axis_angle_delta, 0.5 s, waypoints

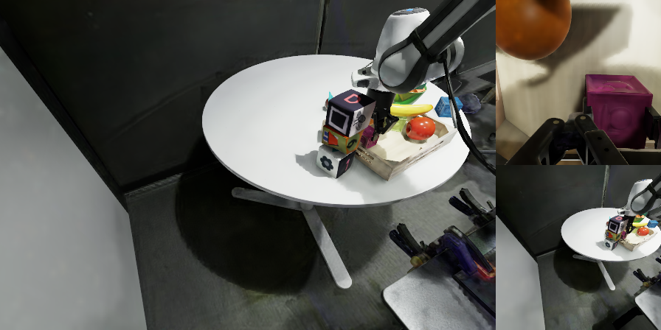R 562 -33 48, -2 0 -100, -100 -8 2, 48. Camera 148 550 571, 65 -25 -71, -43 -90 -8

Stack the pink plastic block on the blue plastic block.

position: -0.5 -4.8 13.1; rotation: -0.01 0.01 -1.00 21.6; gripper: 0.8
